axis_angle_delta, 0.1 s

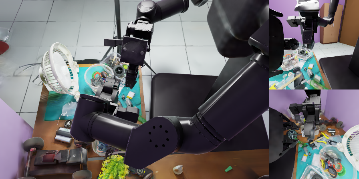R 305 -3 179, 21 65 -73, -19 -71 -68, 38. L 360 -13 183, -31 -90 -31, 13 28 -95, 1. Camera 318 470 889, -3 -53 -85, -100 6 0

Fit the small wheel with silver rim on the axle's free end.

right position: 0.0 -0.2 0.1; rotation: -0.78 -0.58 -0.25 0.2; gripper: 0.0
left position: 0.0 0.0 0.0; gripper: 0.0
